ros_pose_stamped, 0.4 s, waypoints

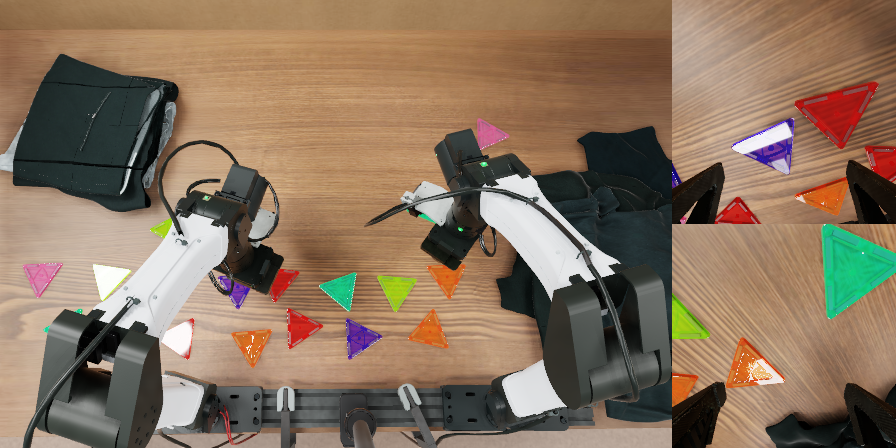R 276 -177 72, -2 -1 -100, 80 -61 -1, 84. L 225 182 63, -4 1 -100, -38 -92 0, 85. Camera 26 28 899, 32 0 -95, -1 -100 0
right_pose: {position: {x: 0.2757, y: -0.1767, z: 0.0723}, orientation: {x: 0.896, y: 0.444, z: -0.011, w: 0.002}}
right_gripper: {position: 0.0843}
left_pose: {position: {x: 0.2248, y: 0.1818, z: 0.0628}, orientation: {x: -0.981, y: 0.194, z: 0.023, w: 0.002}}
left_gripper: {position: 0.0845}

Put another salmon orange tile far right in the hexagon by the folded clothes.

right_pose: {position: {x: 0.2352, y: -0.1859, z: 0.0561}, orientation: {x: 0.952, y: 0.305, z: -0.006, w: 0.001}}
right_gripper: {position: 0.0850}
left_pose: {position: {x: 0.1286, y: 0.1826, z: 0.0597}, orientation: {x: -0.976, y: 0.216, z: -0.003, w: -0.003}}
left_gripper: {position: 0.0851}
